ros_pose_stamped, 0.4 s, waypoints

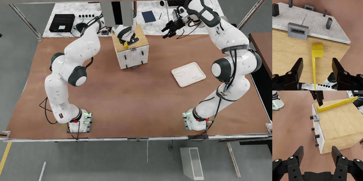R 566 -219 429, -3 74 -67, 100 5 1, 65. L 554 84 359, 29 17 -94, -50 86 1, 61. Camera -274 -8 1192, 41 1 -91, -1 -100 -2
right_pose: {position: {x: 0.5664, y: -0.2188, z: 0.4291}, orientation: {x: -0.630, y: -0.664, z: -0.282, w: 0.288}}
right_gripper: {position: 0.0649}
left_pose: {position: {x: 0.5544, y: 0.0843, z: 0.3590}, orientation: {x: -0.256, y: 0.952, z: 0.047, w: 0.164}}
left_gripper: {position: 0.0611}

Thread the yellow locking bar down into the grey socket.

right_pose: {position: {x: 0.5547, y: -0.2183, z: 0.4240}, orientation: {x: -0.602, y: -0.707, z: -0.279, w: 0.246}}
right_gripper: {position: 0.0880}
left_pose: {position: {x: 0.5572, y: 0.0850, z: 0.3388}, orientation: {x: -0.256, y: 0.951, z: 0.046, w: 0.166}}
left_gripper: {position: 0.0613}
